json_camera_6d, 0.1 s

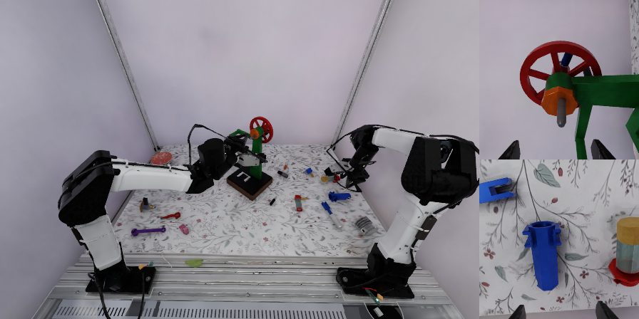R 465 95 755, -3 73 69, 1 -69 73, 53. L 23 -66 652, 55 -56 62, 4 76 65, 55. Camera 666, -2 -77 -64
{"right": {"position": [0.465, 0.095, 0.755], "rotation": [-0.999, -0.031, -0.010, 0.014, -0.685, 0.728], "gripper": 0.053}, "left": {"position": [0.023, -0.066, 0.652], "rotation": [0.837, 0.326, -0.439, 0.043, 0.761, 0.648], "gripper": 0.055}}

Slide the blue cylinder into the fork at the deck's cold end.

{"right": {"position": [0.473, 0.116, 0.754], "rotation": [-1.000, 0.027, 0.004, -0.014, -0.639, 0.769], "gripper": 0.054}, "left": {"position": [0.024, -0.063, 0.656], "rotation": [0.837, 0.333, -0.435, 0.029, 0.766, 0.642], "gripper": 0.056}}
